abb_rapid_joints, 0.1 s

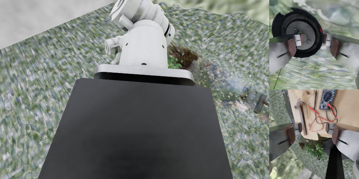R joints 66 58 99 92 -16 47 48, 519 -312 863, 35 30 -89, -68 -57 -46, 101. L joints -49 -54 135 -26 -21 -27 82, -178 784 12, 1 0 -100, -87 50 -1, 80. Torso joints 27. Base. Head 95 62. Camera -4 64 1236, -4 47 -88, 100 9 0
T_ROB_R: MoveAbsJ [66.0,58.4,99.4,92.1,-16.0,46.6,47.6], vmax, fine, tool0;
T_ROB_R: g_MoveTo 101.0;
T_ROB_L: MoveAbsJ [-49.1,-54.4,135.1,-26.0,-20.7,-26.9,82.3], vmax, fine, tool0;
T_ROB_L: g_MoveTo 80.4;
Set_torso [27.3];
Set_base [0.0,0.0,0.0];
Set_head [95.1,61.9];

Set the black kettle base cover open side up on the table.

T_ROB_R: g_MoveTo 100.5;
T_ROB_L: MoveAbsJ [-48.8,-54.3,134.7,-26.8,-20.7,-26.4,82.7], vmax, fine, tool0;
T_ROB_L: g_MoveTo 74.7;
